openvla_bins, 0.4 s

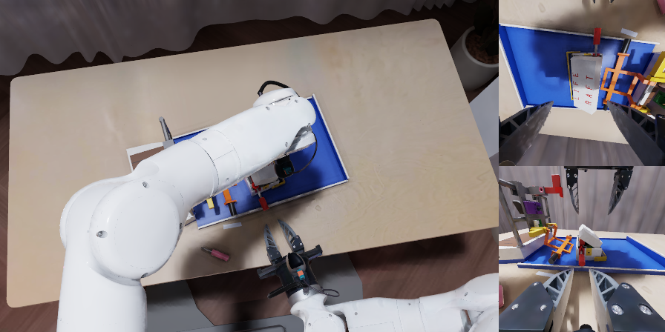R 58 144 959, -38 -77 52, 92 -37 14, 26. L 26 -47 919, -11 9 99, -92 38 -14, 85. Camera 999, 0 -32 -95

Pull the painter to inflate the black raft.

128 128 128 128 128 128 78 135 122 119 128 128 128 255
